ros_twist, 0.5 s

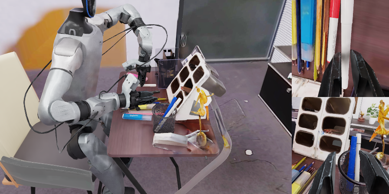R 259 -91 145, 89 45 -11, 45 -89 3, 31. L 194 135 56, -12 -18 -98, -31 94 -14, 10. Camera 295 -835 654, -7 82 -57, 100 8 -1

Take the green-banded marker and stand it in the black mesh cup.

right_twist: {linear: {x: -0.041, y: 0.027, z: 0.014}, angular: {x: 0.05, y: -0.48, z: 0.41}}
right_gripper: {position: 0.032}
left_twist: {linear: {x: 0.030, y: -0.084, z: 0.057}, angular: {x: -0.60, y: 0.31, z: 0.27}}
left_gripper: {position: 0.000}
